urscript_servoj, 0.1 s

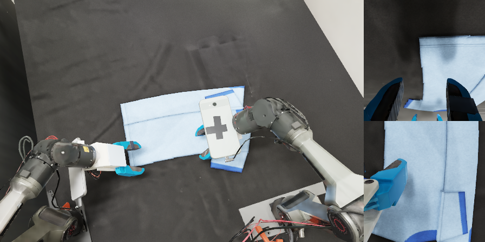R joints 7 78 -51 33 56 50, 202 -87 67, 6 49 -87, 99 9 12, 56. L joints 49 64 -37 -31 55 31, 171 111 71, 7 -49 -87, 99 12 1, 56. Camera -23 -18 952, 33 -1 -94, -6 -100 -1
servoj([0.1301, 1.3558, -0.8976, 0.5696, 0.9808, 0.8692]) # right
rq_move(149) # right
servoj([0.8564, 1.1225, -0.6381, -0.5496, 0.9597, 0.5464]) # left
rq_move(150) # left

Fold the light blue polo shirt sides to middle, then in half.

servoj([0.1163, 1.3748, -0.8873, 0.6043, 1.0111, 0.8447]) # right
rq_move(148) # right
servoj([0.8607, 1.1390, -0.6266, -0.5645, 0.9834, 0.5457]) # left
rq_move(149) # left
